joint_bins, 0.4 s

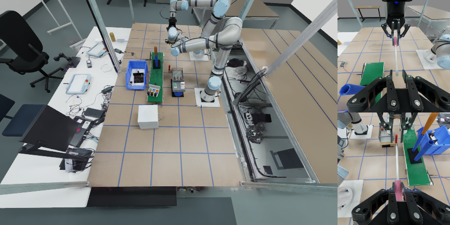R joints 62 -105 116 -88 -65 -119, 396 -303 272, 1 46 -89, 100 -3 0, 20. L joints -113 -96 -109 -45 49 61, 400 -133 290, -2 -71 -71, -100 3 0, 33. Camera 461 1142 1032, -4 -49 -87, -100 0 5

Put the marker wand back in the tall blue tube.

128 128 128 128 128 128 1 126 126 128 132 129 126 97
